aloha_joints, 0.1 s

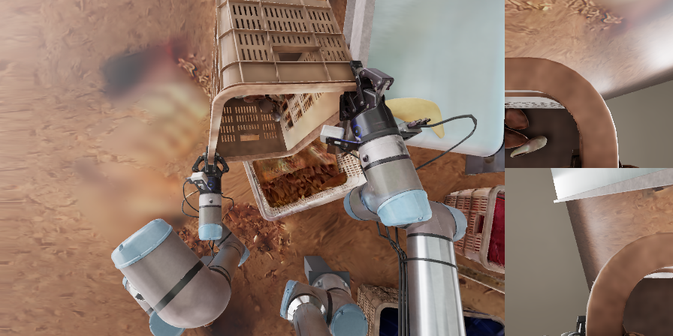R joints 73 -89 112 -188 -65 -78, 670 -228 827, 96 15 -22, -25 26 -93, 24. L joints 44 -51 139 -250 -42 3, 571 166 490, 98 5 -21, 1 96 28, 24. Camera 421 -38 1290, 10 6 -99, -2 -100 -6
[0.764, -0.896, 2.433, -4.358, -0.736, 0.059, 0.27, 1.280, -1.560, 1.948, -3.282, -1.142, -1.362, 0.27]

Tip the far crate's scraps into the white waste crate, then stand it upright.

[0.752, -0.729, 2.382, -4.685, -0.763, 0.212, 0.00, 1.217, -1.712, 2.180, -3.511, -1.134, -1.322, 0.00]
